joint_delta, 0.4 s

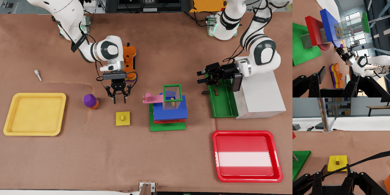R joints 21 28 21 -126 -127 133 149, 542 -150 89, 87 6 -49, 7 -100 0, 54. L joints 7 5 -10 -144 -92 107 74, 459 264 227, 14 -97 -21, -22 -24 95, 62. Camera 874 25 1039, -35 -3 -93, -1 100 -2

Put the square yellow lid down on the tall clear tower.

R482571503574484504473495 L500500500500500500500499
